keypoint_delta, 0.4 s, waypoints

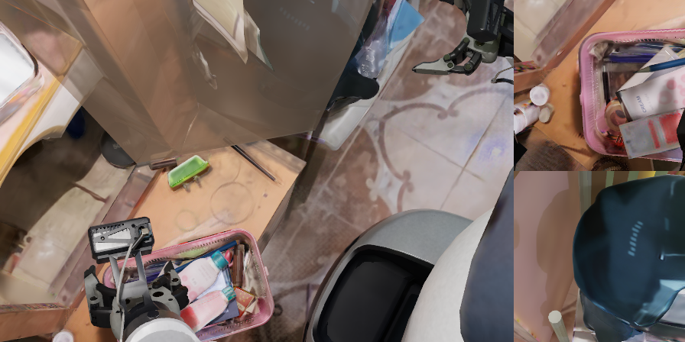R 233 920 366, -93 28 23, 23 -3 97, 121. L -161 872 9, -35 82 45, 93 27 23, 89. Camera 1078, 0 99 17, 100 0 0

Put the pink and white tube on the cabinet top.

L517537529522523414564536515
